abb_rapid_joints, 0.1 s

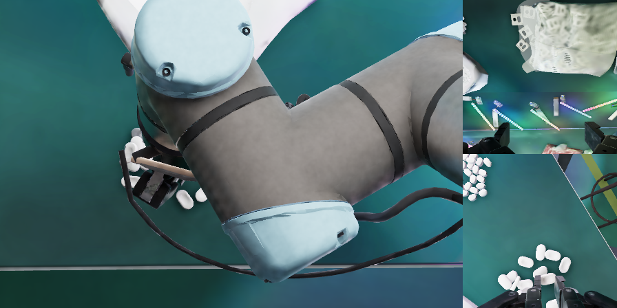R joints 120 -82 130 -138 -90 -28, 295 24 30, 0 0 -100, -85 52 0, 20. L joints 72 -126 112 -102 -82 -17, 371 362 418, 47 0 -88, -1 100 0, 87. Camera 96 41 790, 27 -8 -96, 0 -100 9
T_ROB_R: MoveAbsJ [120.5,-81.9,129.9,-138.0,-90.0,-28.0], vmax, fine, tool0;
T_ROB_R: g_MoveTo 19.7;
T_ROB_L: MoveAbsJ [72.0,-126.5,112.0,-102.2,-81.9,-16.6], vmax, fine, tool0;
T_ROB_L: g_MoveTo 87.1;

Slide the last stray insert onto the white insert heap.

T_ROB_R: MoveAbsJ [121.2,-81.1,129.4,-138.4,-90.1,-27.2], vmax, fine, tool0;
T_ROB_R: g_MoveTo 0.0;
T_ROB_L: g_MoveTo 87.3;
